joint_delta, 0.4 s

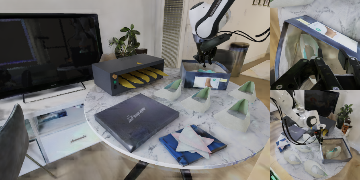R joints 10 26 -29 -118 -20 141 28, 535 -262 179, -14 -41 -90, 46 78 -43, 35. Camera 144 627 445, 69 -56 -45, -64 -77 -2

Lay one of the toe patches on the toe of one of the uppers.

R536434513430513481559505
